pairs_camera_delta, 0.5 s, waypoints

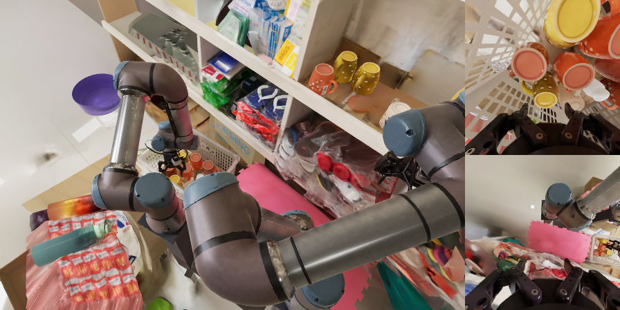R 420 86 725, -1 57 82, -88 -40 27, 88. L -326 123 1587, 5 90 44, 100 -8 6, 83. Camera 1723, 0 -57 -82

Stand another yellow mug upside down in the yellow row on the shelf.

R: position x=+0 y=+0 z=+0 | L: position x=-1 y=+20 z=+25 rotation rx=-0.1 ry=-0.2 rz=-0.1 grip=+5
